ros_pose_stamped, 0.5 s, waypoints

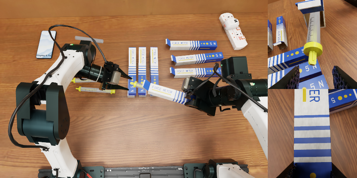R 248 -168 158, 17 48 -86, 94 -33 0, 32. L 326 55 143, -20 -90 -39, -94 30 -19, 39. Camera 68 26 801, 34 0 -94, -3 -100 -1
right_pose: {position: {x: 0.2479, y: -0.1682, z: 0.1580}, orientation: {x: -0.787, y: -0.558, z: -0.217, w: 0.152}}
right_gripper: {position: 0.0317}
left_pose: {position: {x: 0.3258, y: 0.0551, z: 0.1429}, orientation: {x: 0.451, y: -0.702, z: 0.386, w: 0.394}}
left_gripper: {position: 0.0392}

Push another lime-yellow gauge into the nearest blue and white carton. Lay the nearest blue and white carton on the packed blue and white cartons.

right_pose: {position: {x: 0.2479, y: -0.1674, z: 0.1584}, orientation: {x: -0.784, y: -0.559, z: -0.220, w: 0.156}}
right_gripper: {position: 0.0294}
left_pose: {position: {x: 0.3256, y: 0.0471, z: 0.1489}, orientation: {x: 0.446, y: -0.694, z: 0.393, w: 0.406}}
left_gripper: {position: 0.0209}
